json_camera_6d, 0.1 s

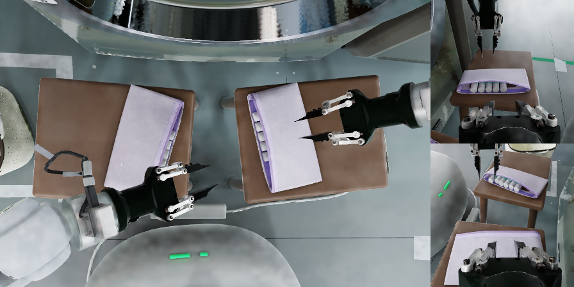R 161 -28 625, -72 16 67, -25 -97 -5, 30. L -11 60 612, 78 -22 59, 24 97 4, 36. Camera 956, 6 3 -100
{"right": {"position": [0.161, -0.028, 0.625], "rotation": [-0.643, 0.201, -0.739, -0.251, -0.967, -0.045], "gripper": 0.030}, "left": {"position": [-0.011, 0.060, 0.612], "rotation": [0.582, -0.111, -0.806, 0.244, 0.969, 0.043], "gripper": 0.036}}

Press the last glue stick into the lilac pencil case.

{"done": true}
